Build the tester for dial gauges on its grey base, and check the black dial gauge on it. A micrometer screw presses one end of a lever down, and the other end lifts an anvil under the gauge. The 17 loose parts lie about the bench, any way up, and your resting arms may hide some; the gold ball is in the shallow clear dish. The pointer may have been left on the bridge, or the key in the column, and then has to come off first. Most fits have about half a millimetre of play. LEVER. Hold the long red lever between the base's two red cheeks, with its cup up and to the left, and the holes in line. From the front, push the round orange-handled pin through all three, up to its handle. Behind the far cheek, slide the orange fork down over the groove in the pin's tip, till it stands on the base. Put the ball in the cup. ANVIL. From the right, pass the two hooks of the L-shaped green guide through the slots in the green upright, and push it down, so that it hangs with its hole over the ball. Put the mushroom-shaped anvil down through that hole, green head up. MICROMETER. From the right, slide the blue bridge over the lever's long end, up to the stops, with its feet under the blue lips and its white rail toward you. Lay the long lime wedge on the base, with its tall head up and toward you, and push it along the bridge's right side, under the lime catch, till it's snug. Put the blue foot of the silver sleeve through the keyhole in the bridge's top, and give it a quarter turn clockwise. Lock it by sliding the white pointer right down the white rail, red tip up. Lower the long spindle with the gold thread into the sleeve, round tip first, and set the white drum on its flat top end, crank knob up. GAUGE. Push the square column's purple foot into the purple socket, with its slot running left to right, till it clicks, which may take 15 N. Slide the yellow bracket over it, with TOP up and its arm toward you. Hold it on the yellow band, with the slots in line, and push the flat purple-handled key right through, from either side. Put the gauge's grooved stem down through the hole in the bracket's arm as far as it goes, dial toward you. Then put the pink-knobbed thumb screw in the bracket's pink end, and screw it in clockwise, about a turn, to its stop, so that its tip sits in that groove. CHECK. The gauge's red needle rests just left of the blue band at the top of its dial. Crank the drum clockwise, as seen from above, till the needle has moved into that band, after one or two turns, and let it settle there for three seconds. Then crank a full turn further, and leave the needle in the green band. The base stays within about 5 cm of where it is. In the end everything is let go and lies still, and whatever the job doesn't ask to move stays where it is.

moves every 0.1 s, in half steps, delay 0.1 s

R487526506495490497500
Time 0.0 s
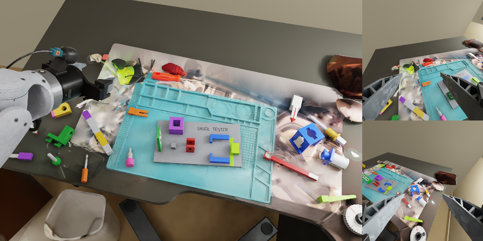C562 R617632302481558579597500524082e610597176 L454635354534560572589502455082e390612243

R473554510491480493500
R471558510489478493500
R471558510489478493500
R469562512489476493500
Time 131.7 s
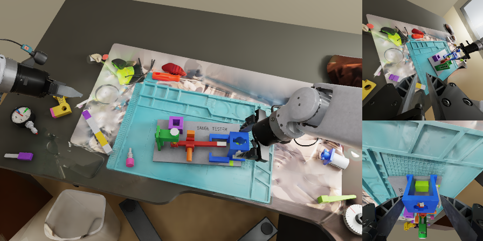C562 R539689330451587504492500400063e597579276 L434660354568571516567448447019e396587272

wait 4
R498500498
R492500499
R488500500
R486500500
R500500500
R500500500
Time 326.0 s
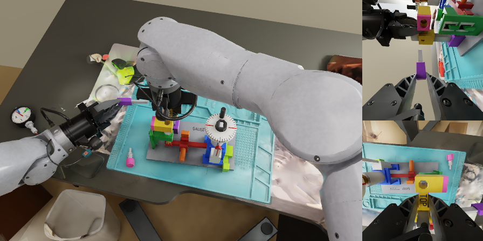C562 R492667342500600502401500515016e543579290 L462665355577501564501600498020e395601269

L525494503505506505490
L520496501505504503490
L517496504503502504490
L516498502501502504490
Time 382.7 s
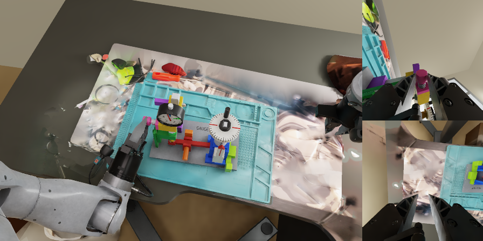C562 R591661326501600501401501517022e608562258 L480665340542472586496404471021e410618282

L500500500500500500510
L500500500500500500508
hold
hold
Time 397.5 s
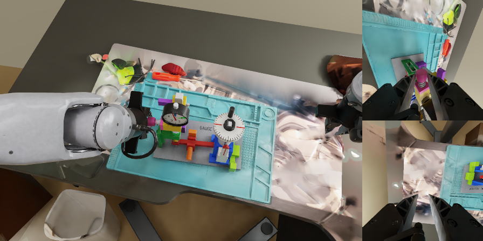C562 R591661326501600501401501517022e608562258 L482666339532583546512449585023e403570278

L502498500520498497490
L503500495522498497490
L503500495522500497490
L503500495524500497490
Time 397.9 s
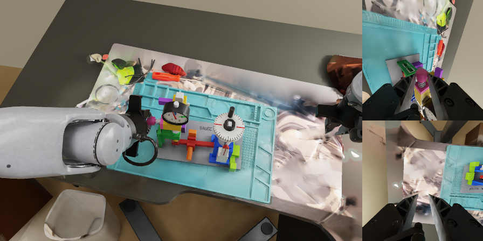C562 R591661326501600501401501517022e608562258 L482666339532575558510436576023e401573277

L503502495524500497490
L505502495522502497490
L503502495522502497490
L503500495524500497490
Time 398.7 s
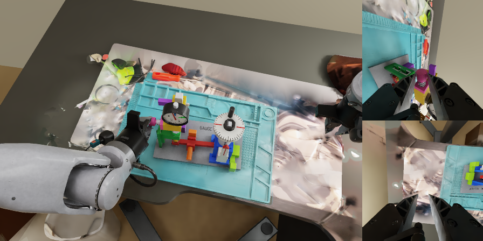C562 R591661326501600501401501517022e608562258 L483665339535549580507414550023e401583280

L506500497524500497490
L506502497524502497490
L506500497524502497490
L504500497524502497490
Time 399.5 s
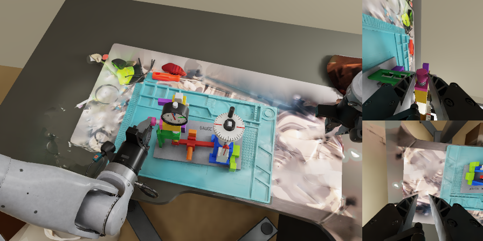C562 R591661326501600501401501517022e608562258 L483665339536518592503402518023e406597285

L506500499524502497490
L506500499524502497490
L506500499524502497490
L506500497526500496490e506552487
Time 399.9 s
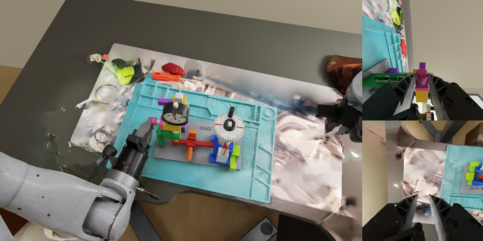C562 R591661326501600501401501517022e608562258 L483665339537501593501400501023e409605286

L506500497526500496490e503554481
L504500497524500497490
L504500497524500497490
L504500499524500497490
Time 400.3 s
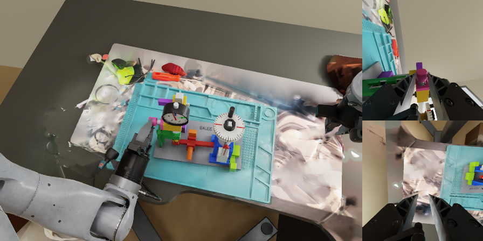C562 R591661326501600501401501517022e608562258 L483665339537484592499401483023e411614284

L504500499524500497490
L504500497514500498490
hold
hold
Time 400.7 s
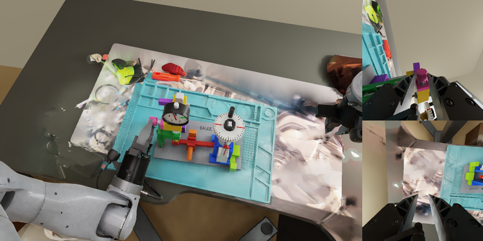C562 R591661326501600501401501517022e608562258 L483665339536475590498404474023e411621281

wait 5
L504500499500502500514
L504500499500502500509
L502500500500500500507
hold
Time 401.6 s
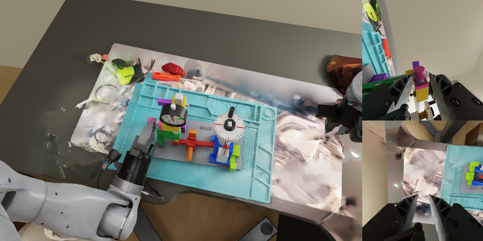C562 R591661326501600501401501517022e608562258 L484665339537474589498404473032e411620281

hold
hold
L496500503484500500500
L495502507466500503500
L493496505462500503500
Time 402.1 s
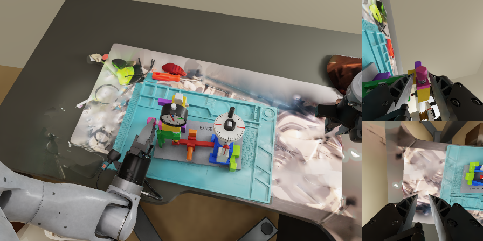C562 R591661326501600501401501517022e608562258 L484666339537486592499401486032e409616281

L494494503462500505500
L496496503460500505500
L498492502462500505500e483424508
L498492502464500505500e489422510
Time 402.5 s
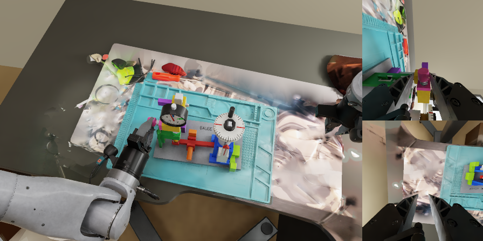C562 R591661326501600501401501517022e608562258 L483667339537515592502401515032e403604280

L502490502464502505500
L498490502462500503500
L498490502462500503500
L499490504464500505500e490440487
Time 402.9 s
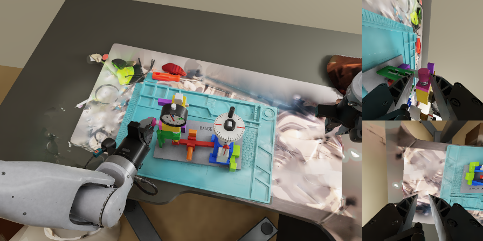C562 R591661326501600501401501517022e608562258 L483667339537542583506410543032e400591279

L499492504464500505500e495444491
L501492504462500505500
L499492504462500505500
L501492504464500505500
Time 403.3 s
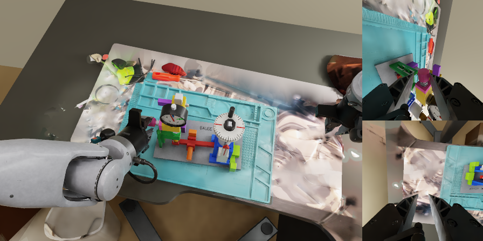C562 R591661326501600501401501517022e608562258 L483668338535565567510426567032e399581277

L499492506464500505500
L501494506462500505500
L499494506462500505500
L499494506464500505500
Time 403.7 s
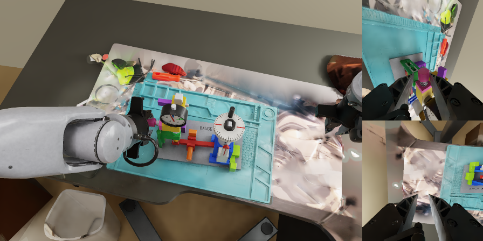C562 R591661326501600501401501517022e608562258 L483668338532583545512449585032e402574278

L499494506464500505500
L499496506463500507500
L499498506463500507500
L501498506463500507500
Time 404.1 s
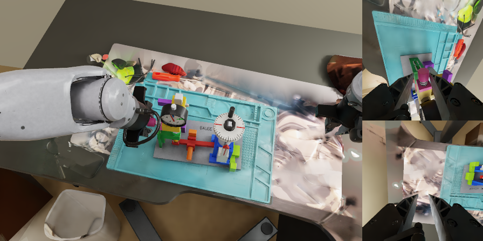C562 R591661326501600501401501517022e608562258 L483667337529594520514475596032e408569284

L501498506462500505500
L501500506462500505500
L499500506462500505500
L499500506463500507500
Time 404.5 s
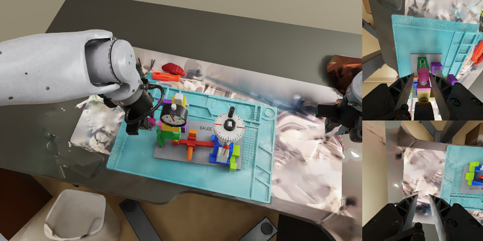C562 R591661326501600501401501517022e608562258 L483667337525596492514504599032e419567292

L501502504461500507500
L501502504460500505500
L501502504462500505500
L501504504463498507500
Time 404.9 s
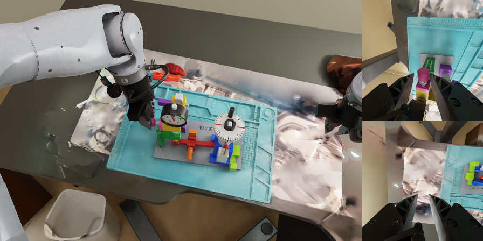C562 R591661326501600501401501517022e608562258 L483666336521591465514533593032e432570300

L503504504461500507500e588546538
L501506504478500503468e558528522
L499508506496500503468
L496502501500500502478
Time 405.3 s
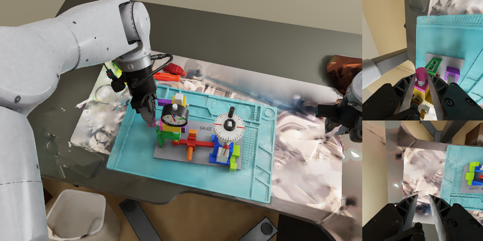C562 R591661326501600501401501517022e608562258 L483667337520584450513548587023e442576305

L496502501500500502478
L496502501500500502478
L496502501
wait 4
L502500500508498499490
L504498501516498498490
L504498501526500496490
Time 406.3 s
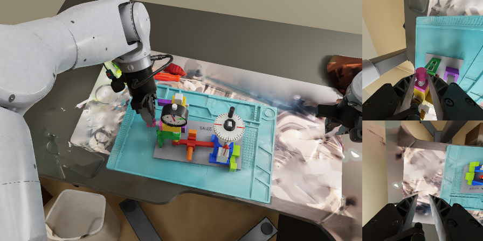C562 R591661326501600501401501517022e608562258 L483667337519587454512544589023e439573303

L506498501532500496490
L506498501533500493490
L506498501533500493490
L506498499533500493490e457464468
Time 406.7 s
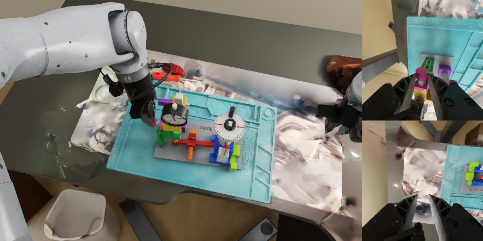C562 R591661326501600501401501517022e608562258 L484667338522595476513522597023e430566298

L506496497533500493490e461468467
L503496495531502494490
L503496495531502494490
L505496495531500494490
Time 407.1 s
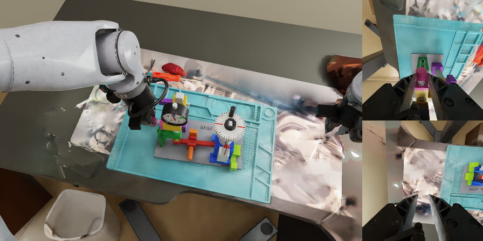C562 R591661326501600501401501517022e608562258 L484667338525597500514497599023e422561291

L505496495531500494490
L505496495531500494490
L505496493531500494490
L505496493531500494490
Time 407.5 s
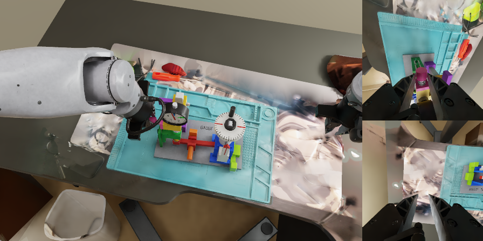C562 R591661326501600501401501517022e608562258 L484667339528593523513472595023e413562285

L505496493531500494490
L505498493531502494490
L507498493529502494490
L505498493529500492490
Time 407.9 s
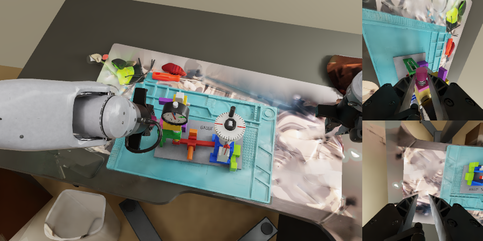C562 R591661326501600501401501517022e608562258 L484666339531584545513450585023e407566282

L505500493529500492490
L505500491529500494490
L507500493531500494490
L507500493531500494490
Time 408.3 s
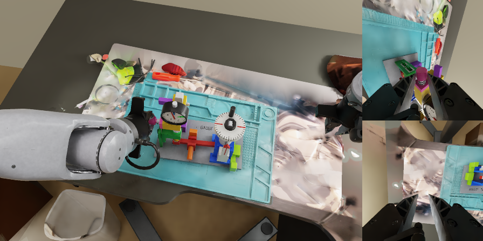C562 R591661326501600501401501517022e608562258 L484666339534569564510430571023e404572280

L505500491529500494490
L505500493529502494490
L507500493529502494490
L505502495531500494490
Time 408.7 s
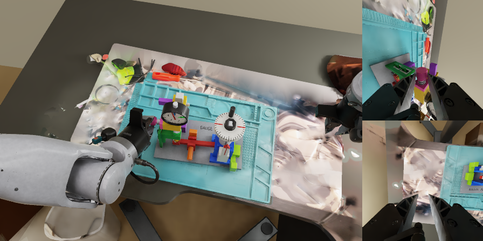C562 R591661326501600501401501517022e608562258 L484666339536552578508415553023e404580282

L506500497531500494490
L506500497531500494490e520546526
L506500499531502494490e522548525
L508500499531502494490
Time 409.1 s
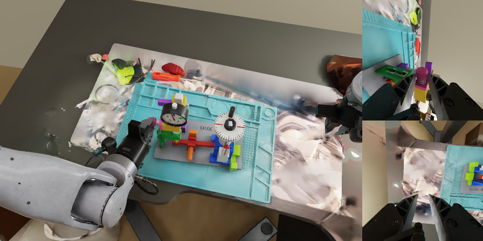C562 R591661326501600501401501517022e608562258 L484665339538530588505405531023e406589286

L506500501531500494490
L506500499531500494490
L506500501534500495490
L506500501534500495490
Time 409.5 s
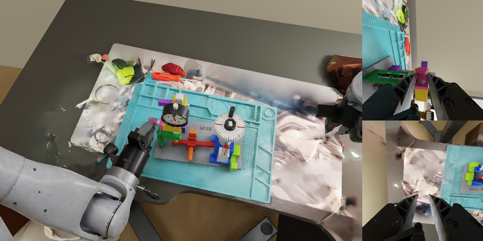C562 R591661326501600501401501517022e608562258 L484665338538508592502400507023e410601288

L506500501533500493490e508568485
L504500501531500494490e503568477
L500500502531498494490
L500500502520500495490
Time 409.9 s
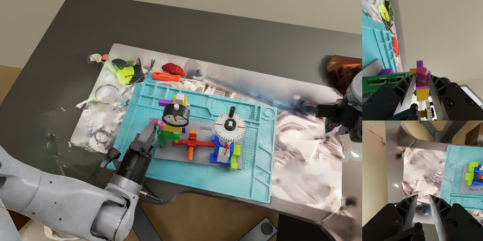C562 R591661326501600501401501517022e608562258 L485665338539484591499401484023e412612286

L500500502506500497490
hold
L501498504
L501498504
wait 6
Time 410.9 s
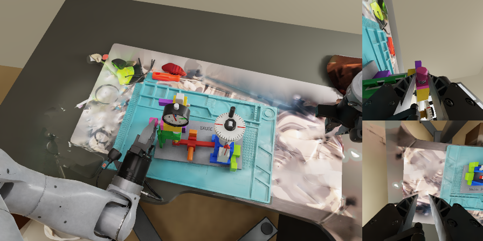C562 R591661326501600501401501517022e608562258 L485665339539482590497402481023e413616285

hold
L500500500500498500522
L500500500500500500522
L502500498500500500518
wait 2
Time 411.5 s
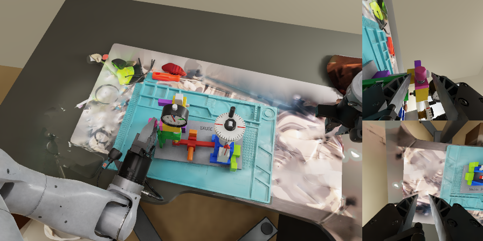C562 R591661326501600501401501517022e608562258 L485665339538482591497402481043e412616285

hold
hold
L494500503484500502500
L491500505468500504500
L488496504462500505500
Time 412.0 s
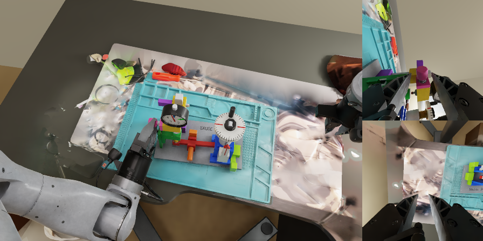C562 R591661326501600501401501517022e608562258 L485666339538493592499400493043e410611285

L494494503464500505500
L498492502464500505500
L498492502464500505500
L496490503464498505500
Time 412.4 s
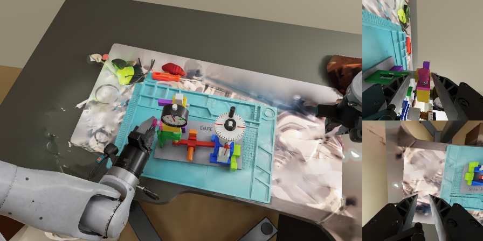C562 R591661326501600501401501517022e608562258 L484667339538521590504402521043e404598283

L496492503464498503500e487430494
L498490502464500503500e491430493
L503490504464502505500
L501488506466500505500
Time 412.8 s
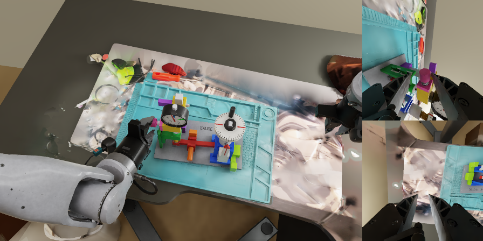C562 R591661326501600501401501517022e608562258 L484668338537547580507413549043e401586280

L501488506466500505500
L499490506466500505500
L499488508466500503500
L499490508466498505500
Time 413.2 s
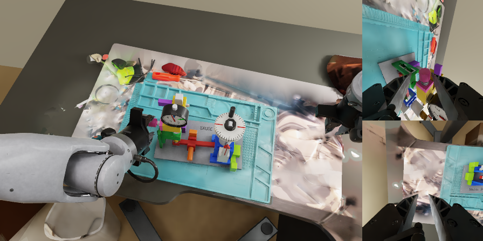C562 R591661326501600501401501517022e608562258 L484668337535569563510430571043e401578278

L499488510466498505500
L503490510466500505500
L500490512466500505500
L502490512466500505500
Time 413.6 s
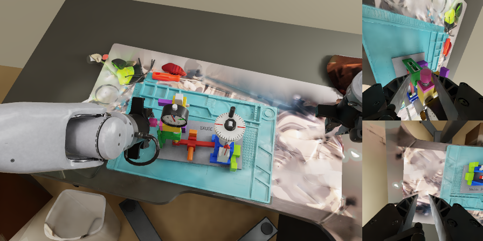C562 R591661326501600501401501517022e608562258 L484668336532585542511453587043e404571280

L500490512466500505500
L501494510466500505500
L499494510465500507500
L499496508465500507500
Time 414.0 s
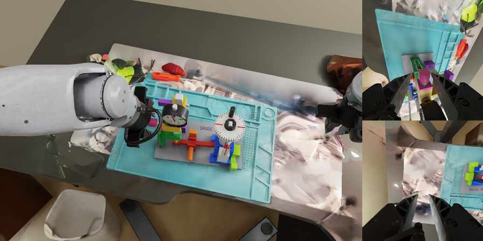C562 R591661326501600501401501517022e608562258 L484668336528594517513479597043e411566285

L499496510464500505500
L501500506464500505500
L499500508464500505500
L501500506464500505500
